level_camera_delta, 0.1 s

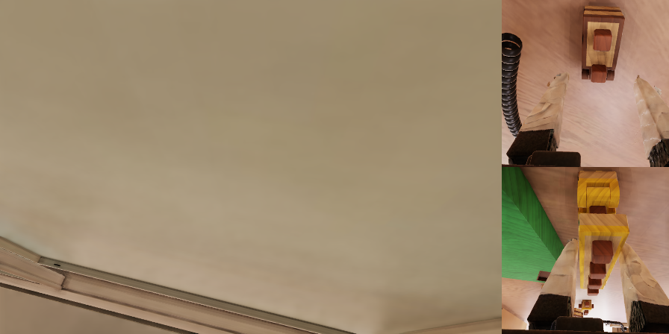R 80 884 451, 33 94 0, 4 -1 100, 31. L 691 888 400, -1 100 0, -49 0 87, 48. Camera 952, 0 89 46, 100 0 0

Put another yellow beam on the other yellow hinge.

R500503500500499501469 L500500500500500500501
